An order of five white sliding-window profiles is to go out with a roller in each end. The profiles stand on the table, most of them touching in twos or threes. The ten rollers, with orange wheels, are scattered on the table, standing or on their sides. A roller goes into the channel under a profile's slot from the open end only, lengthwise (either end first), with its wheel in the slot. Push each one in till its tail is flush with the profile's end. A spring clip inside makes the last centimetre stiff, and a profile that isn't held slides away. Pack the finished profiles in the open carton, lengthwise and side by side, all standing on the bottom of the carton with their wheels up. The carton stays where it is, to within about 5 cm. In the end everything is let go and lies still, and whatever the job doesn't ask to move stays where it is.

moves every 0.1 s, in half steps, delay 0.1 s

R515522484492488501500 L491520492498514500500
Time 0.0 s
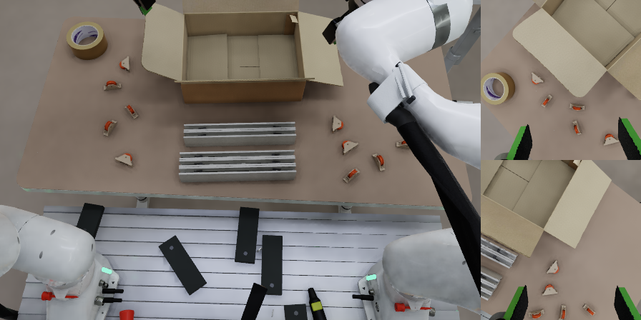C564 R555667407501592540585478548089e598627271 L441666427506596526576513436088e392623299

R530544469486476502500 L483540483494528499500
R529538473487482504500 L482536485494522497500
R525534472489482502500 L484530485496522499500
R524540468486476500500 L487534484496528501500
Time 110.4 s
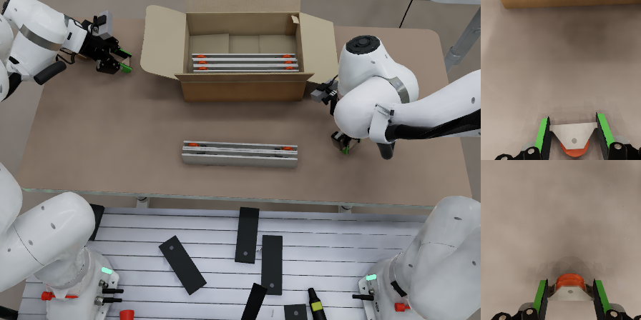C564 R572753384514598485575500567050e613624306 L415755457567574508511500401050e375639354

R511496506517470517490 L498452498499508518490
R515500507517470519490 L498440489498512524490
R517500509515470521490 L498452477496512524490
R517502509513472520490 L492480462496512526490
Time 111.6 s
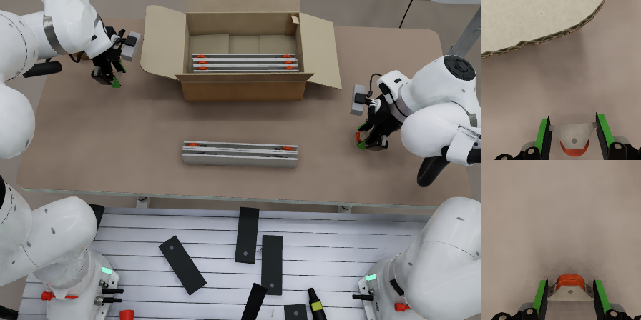C564 R580752388467594506516500599050e648641288 L412744433513599497481500402050e397625328

R514496511502470523490 L490502437508516534490
R514498511500470524490 L493500434510514534490
R515498509498470524490 L493502436511514532490
R514496511498470526490 L491500436513516533490
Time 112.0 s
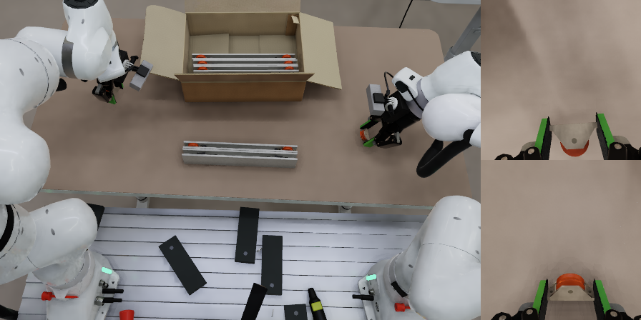C564 R583752390451587497494500600050e659652290 L411744420489599503469500405050e406624313

R514494513498472524490 L493502436513516533490
R516496511496470524490 L493500436515516533490e530516406
R516496511494470523490 L492500438515516531490e524522405
R516494513492470523490 L492502440517516529490
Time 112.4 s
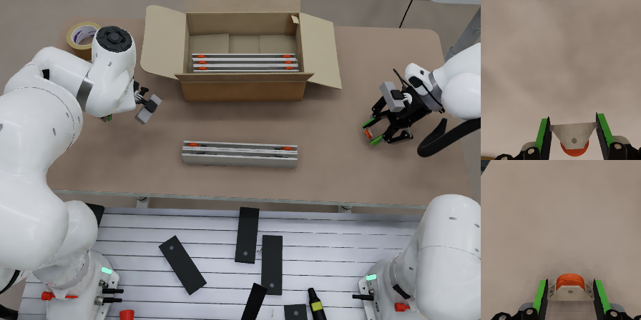C564 R585751391440578485475500597050e667662295 L410744409470594513458499409050e413626297

R516494513492470523490 L489504443518514527490
R518494511490470521490 L495520461514512523490
R518494511488472520490 L498534477511510518490
R516498513488472520490 L497548495510508514490
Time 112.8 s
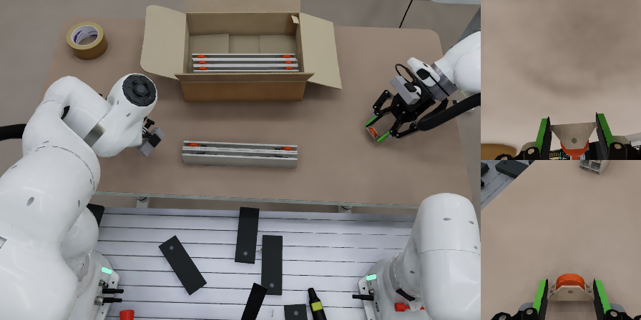C564 R588751392433565463452501588050e672672308 L409746397454584529448500415050e419632278

R514500513488472522490 L496552501510506514490
R512508510486470520490 L498540502505502507490
R511514508485470518490 L501524504e509494530
R505514507492484511490 L501510504
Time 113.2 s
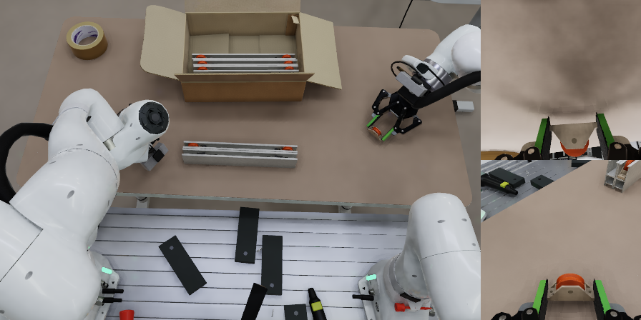C564 R590753392435550443434501575050e672681322 L408754397449579534445500417050e425633282

R503512509 L500506500
R508502501 L498502500500500500516
R508500499 L498500500500500502516
R501498504502500498517 L498498500500500502516
